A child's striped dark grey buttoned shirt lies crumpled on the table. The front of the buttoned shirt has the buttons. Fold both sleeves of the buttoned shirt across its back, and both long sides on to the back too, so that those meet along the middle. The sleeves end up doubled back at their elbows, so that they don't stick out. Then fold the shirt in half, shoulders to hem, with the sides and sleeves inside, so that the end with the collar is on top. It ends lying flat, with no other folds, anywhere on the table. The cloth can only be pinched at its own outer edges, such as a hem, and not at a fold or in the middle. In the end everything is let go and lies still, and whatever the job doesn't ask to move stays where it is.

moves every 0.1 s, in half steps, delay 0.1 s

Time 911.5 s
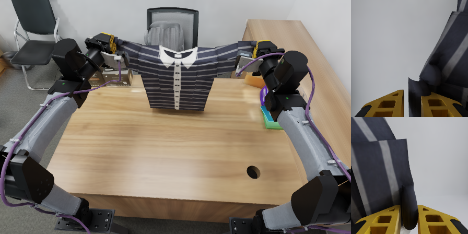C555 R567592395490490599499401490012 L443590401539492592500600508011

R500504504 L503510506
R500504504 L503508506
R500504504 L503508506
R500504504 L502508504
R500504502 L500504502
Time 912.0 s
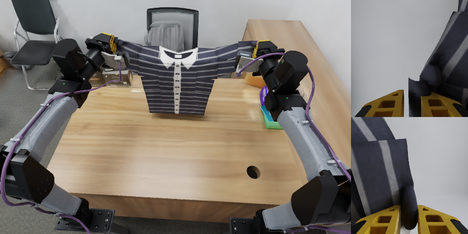C555 R567592395490490599499401490012 L443591401539493592500600508011

R500504504
R500504504
R500504502
R500504502
R500504502
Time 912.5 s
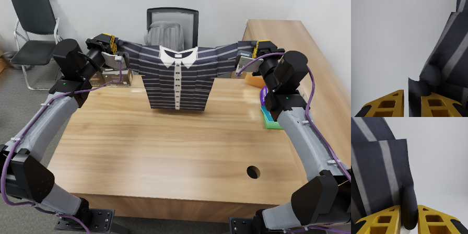C555 R567592395490490599500400490012 L443591401539493592500600508011

R500504502
hold
R500504502
hold
hold
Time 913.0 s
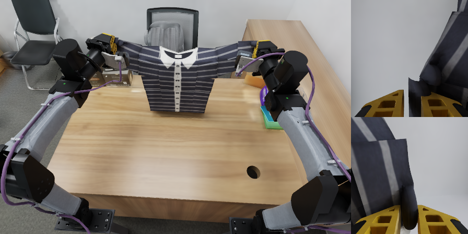C555 R567592395490490599500400490012 L443591401539493592500600508011

hold
hold
hold
hold
hold
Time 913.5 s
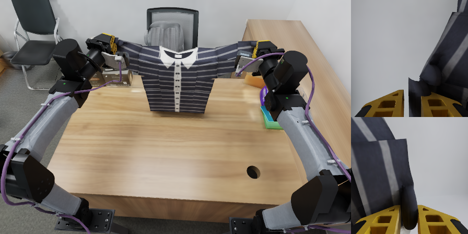C555 R567592395490490599500400490012 L443591401539493592500600508011

hold
hold
hold
hold
hold
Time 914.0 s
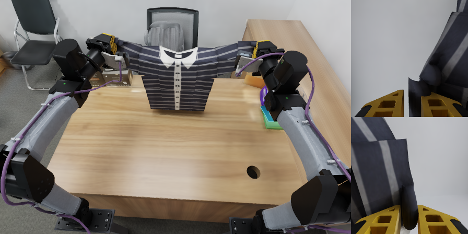C555 R567592395490490599500400490012 L443591401539493592500600508011

hold
hold
hold
hold
hold
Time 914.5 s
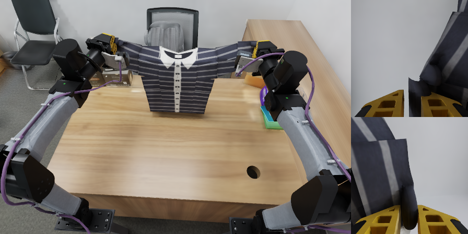C555 R567592395490490599500400490012 L443591401539493592500600508011

hold
hold
hold
hold
hold
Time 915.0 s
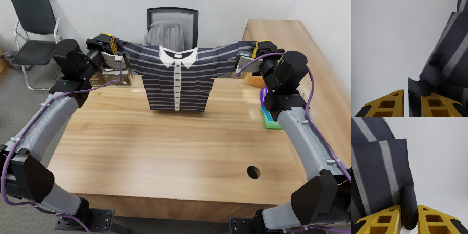C555 R567592395490490599500400490012 L443591401539493592500600508011

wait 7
R499510490 L501512490
R498520480 L500522478
R499538464 L498536462
R497538446 L497528446506500499490
R495516430510500499490 L498506434514500497490
R495494426518500500490 L499492432520500496490
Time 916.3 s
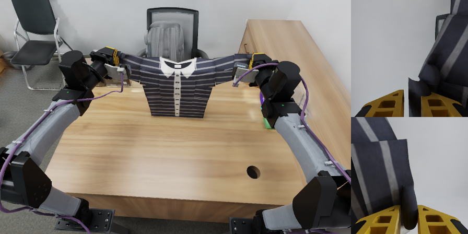C555 R567607392490500599499400500012 L442605397539502592498600499011

R495492426520500500490 L500492434520500496490
R495502432518500500490 L498500438518498496490
R496510434514500501490 L496506440516498496490
R494512436514502501490 L494508440514498497490
R496510434514502501490 L492508440514496497490
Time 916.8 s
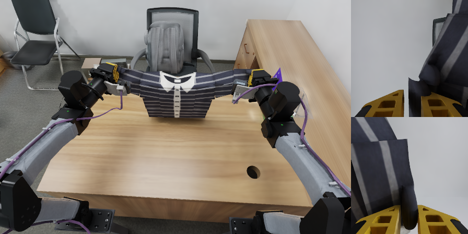C555 R566614381489499599499400499012 L443613386540501591498600500011

R496510434514502501490 L492506440514496497490
R500512436514502501490 L494508442514496497490
R500514436514502501490 L493512444514496497490
R498518438514502501490 L493514444514496497490
R498518438512504501490 L493516444512496497490
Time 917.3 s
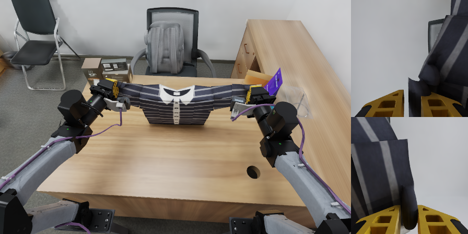C555 R565623370488499599499400499012 L442622375541501591498600499011

R498520438512504501490 L493514444512496497490
R500520438512504501490 L493516444512496497490
R501530432508504501490 L492526438508494497490
R501538426504504502490 L491536433504494498490
R500544422500502502490 L491540427500494498490
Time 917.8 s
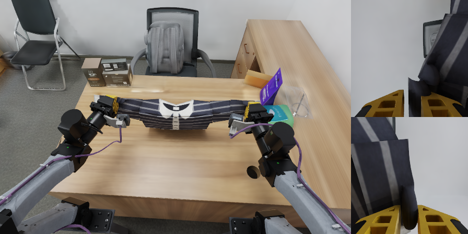C555 R564633358488500599499400500012 L442632363541503591498600498011

R500552422496502502490 L489544427498494496490
R501568424488504501490 L489556429492494497490
R499582424482504502490 L489572431482494500490
R501590426474504501490 L487582433474494499490
R505594425468506501490 L487588433466494499490
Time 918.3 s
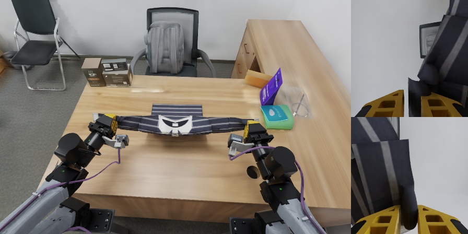C555 R562641343487503599500400503012 L442640348542504591498600497011

R505602427462506500490 L485596433460492500490
R505612425458506500490 L485604431456492500490
R507624427450506499490 L485614431450492501490
R509628427443506497490 L483620431442490504490
R511632427435508496490 L481622431436490504490
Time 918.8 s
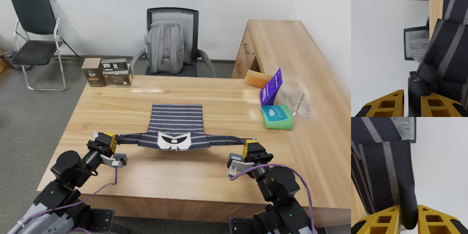C555 R561653329485520597503402520012 L442651334543519588498598480011

R513626422433508496490 L479624430430488507490
R513612422436508498490 L475614430430488507490
R517596424440510500490 L475602430432488505490
R515594426440510500490 L476592434436486502490
R513596428438508500490 L479590434436488502490
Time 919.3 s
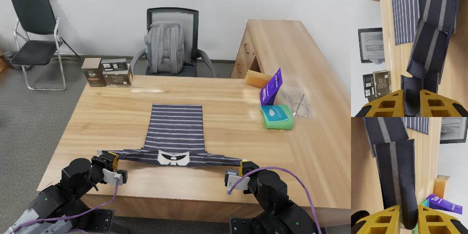C555 R560674316485556582502418557012 L441672322541554573494582443011

R512590437442506500490 L484582441440490502490
R509580445448504501490 L487574449444490501490
R499566452454500504490 L496562454450494499490
R494562456458500506490 L500554460455496496490
R490554463464498505490 L503544466463496496490
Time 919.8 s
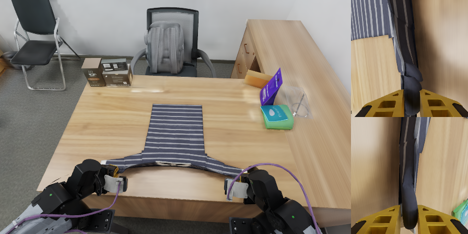C555 R562687308489578562504438579012 L439686315536576555493561421011

R491548467470498505490 L505538469469496495490
R493538473478498504490 L504528476478496496490
R498530478484498504490 L500524480482496498490
R498526480488498501490 L498520482486496497490
R500524482488498501490 L498516484488498497490
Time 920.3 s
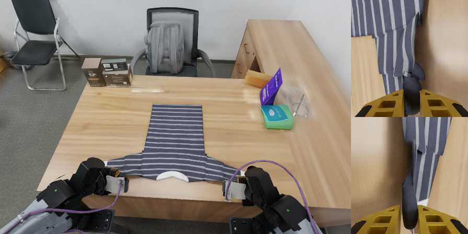C555 R561690307488583555505445583011 L440689313536580549494554416010

R500524482488498501490 L498516484488498497490
R500524482490498501490 L498516484488498499490
R502522482490498499490 L497516486490498499490
R503518486492498499490 L495514488492498501490
R501508492 L495512490494500503490
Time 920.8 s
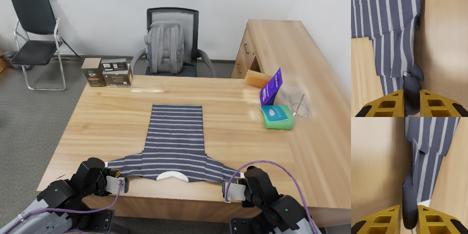C555 R561693305487585551505449586011 L440690312537581546495551414010

R502504496 L495506494
L498502498
hold
hold
hold
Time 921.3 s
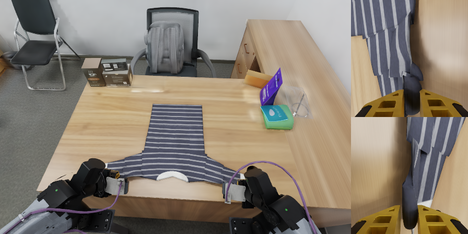C555 R561693304487586550505450587012 L440691311537582545495549413010

R500498502502498500527 L500500502500500500527
R500500500502498500527 L500500502500500500527
R500498500502498500520 L500500502500500500521
R498498500
hold
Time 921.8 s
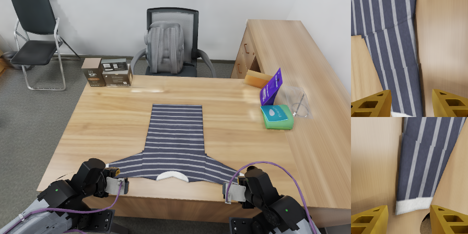C555 R561693304487585550505450586037 L440691311536582544495549413036

hold
hold
hold
R501460494 L495462494
R505422487 L491424489
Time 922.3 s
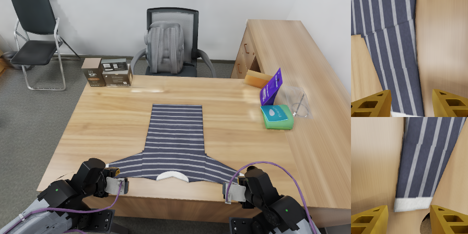C555 R561694304487586550505450587037 L439691311536582544495548413036

R507422493493534511500 L481424494489466493500
R510444503486568523500 L474440503476432484500
R520484502475598531500 L460480504462402482500
R529496507473618533500 L450498507456384484500
R528488515481628534500 L447494515464374483500
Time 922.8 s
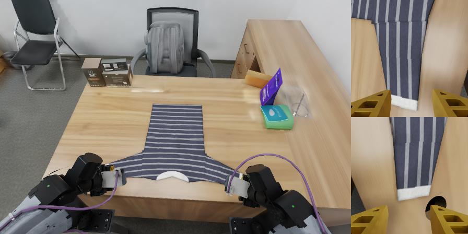C555 R562686302492590543538463585037 L436684310528587540529532410036

R526484522489634533500 L448490521472366483500
R526490524493636531500 L448490523480362484500
R528492523497638528500 L448494523485362485500
R529496525502640524500 L448496523493360487500
R529496527506642522500 L446498525497358490500
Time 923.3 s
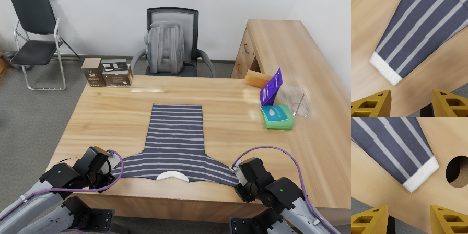C555 R565688303504595532591484537037 L427687312507594534588510454036

R527496530512630517500 L450496525503372494500
R523494532515618515500 L454494525508384497500
R517486532519584508500 L466486521512420501500
R513480533518554504500 L476480518514450503500
R509478531518532500500 L484474520515472505500
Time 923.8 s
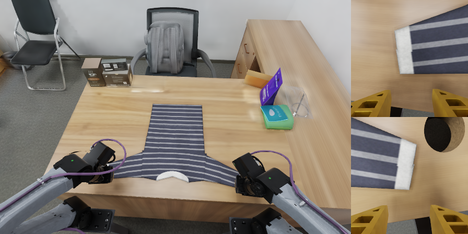C555 R567691303514596523598491481037 L421690313491596528599506512036

R509478527516520498500 L486474517513484505500
R509478527516516496500 L486476517511490507500
R508478525514512495500 L485478515511492507500
R508482521512510495500 L487482511509496507500
R505490514508506497500 L490488503505498506500
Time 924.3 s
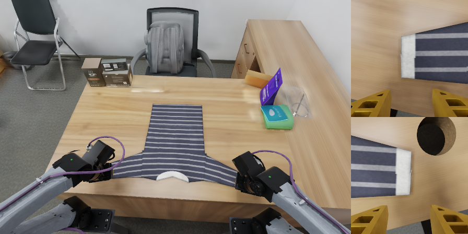C555 R568689306516595528596492472037 L421688315488594531598506518036

R505496506 L492494499
L496496498
hold
hold
hold
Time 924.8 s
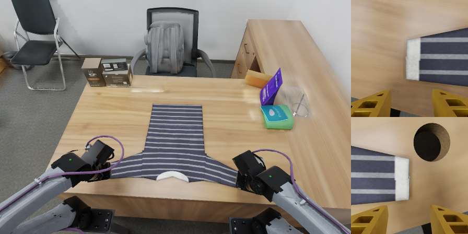C555 R569688306517594529595492471037 L419687315486594532598508519036

hold
R500524504498498500500 L494526505500504500500
R503540508496496498500 L489546509500508500500
R505554508496496498500 L487562509498510500500
R504560500494494499500 L493562513500514498500
R502552498494492499500 L504552518502516496500
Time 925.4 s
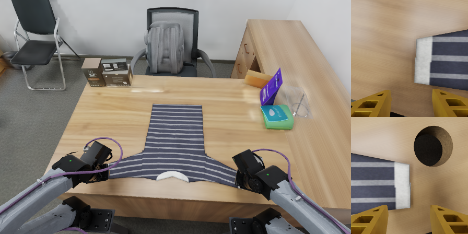C555 R570694308518594528595491469037 L415693315483594530597511520036

R498536500496492500500 L512542517503516494500
R498534498496492500500 L515538513501514492500
R499534494496492500500 L515536511501512492500
R501538490494492501500 L513538509499510492500
R501536488494494501500 L513538505499510492500
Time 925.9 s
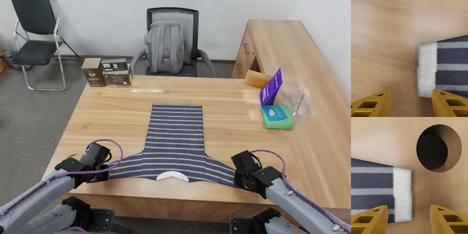C555 R570698310518594529595491469037 L414697317484593532598511517036

R501536488494494501500 L515538505499510492500
R499536488494494501500 L515536505499508492500
R501532486494494501500 L515532505499508494500
R499526486494494501500 L514526503501508494500
R501520486494492501500 L512522501501508494500
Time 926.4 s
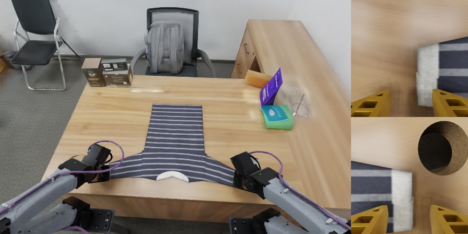C555 R570701311518594530595491469037 L414701318485594532598511516036

R500518484492494501500 L512520499499508494500
R500518482492494501500 L512518499499506494500
R500520480492494501500 L512518499499506494500
R498516482492494501500 L510516499499506494500
R497510488494494503500 L510510499500504496500
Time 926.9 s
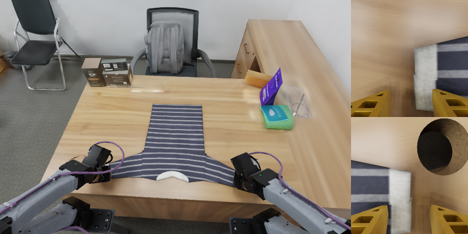C555 R570702310519594528595490471037 L415703318487594532599509514036

R495504494 L506504501
R496504496 L504502500
hold
L502502496
hold
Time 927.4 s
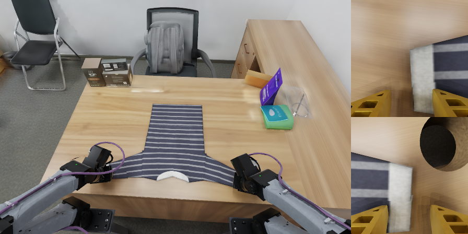C555 R570703309517595528596491473037 L416703318488594533599508514036

hold
hold
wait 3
R502500500500502500464 L500502498498500500463
R502500500500502500464 L500502498498500500463
R502500498500502498485 L498500498498500500484
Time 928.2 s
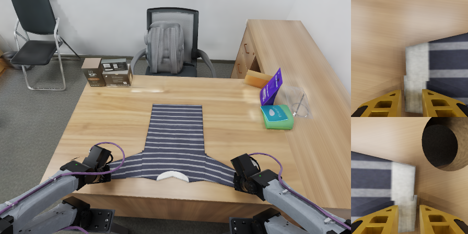C555 R570703309516595527596491473012 L416703318488594532599508513011

R502498500500502498489 L498498500500500500489
R502498500500500498489 L498498500500500500489
R502498500500500498489 L498498500500500500489
hold
hold
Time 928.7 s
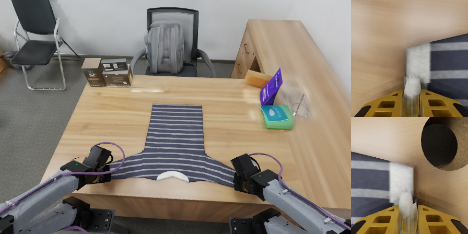C555 R570703309516595527596491473012 L416703318488594532599508513011

hold
hold
hold
hold
hold
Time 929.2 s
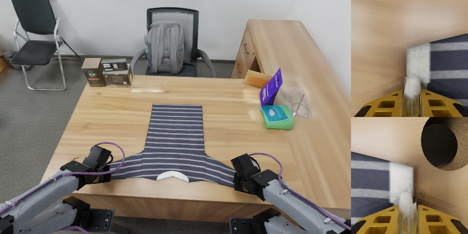C555 R570703309516595527596491473012 L416703318488594533599508513011

hold
hold
hold
hold
hold
hold
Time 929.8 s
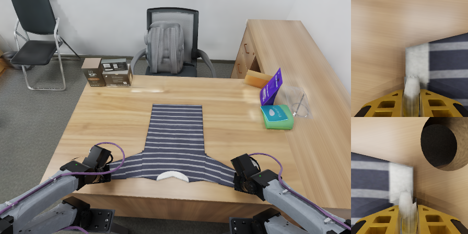C555 R570703309517595528596491473012 L416703318489594533599507513011

hold
hold
hold
hold
hold
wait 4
